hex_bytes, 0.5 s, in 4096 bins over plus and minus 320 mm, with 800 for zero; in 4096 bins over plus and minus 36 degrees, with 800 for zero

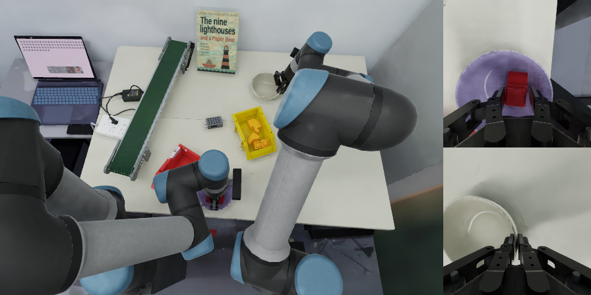R 255 883 660, -21 97 9, 90 23 -38, 5. L -16 883 208, -1 100 -5, -5 -5 -100, 36. Camera 931, 1 91 41, 100 -1 0

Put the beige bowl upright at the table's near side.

8017EB7AA7FC800802FFF7FD807768800800800941
